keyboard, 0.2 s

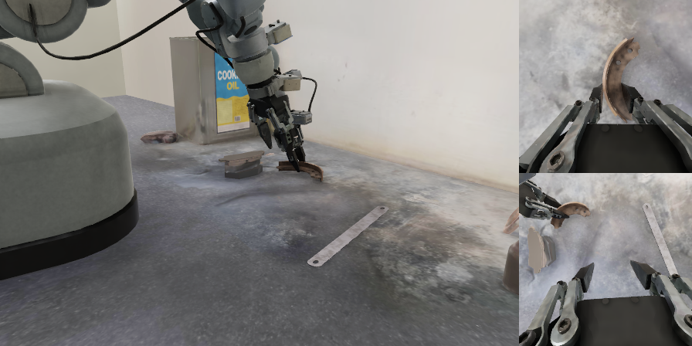R 41 249 866, 27 94 19, 56 0 -83, 69. L 107 361 1087, 35 90 -24, -56 0 -83, 31. Camera 382, 0 33 94, 100 1 0

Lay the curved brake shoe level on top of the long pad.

L> a2 r28 w1 q3 x31
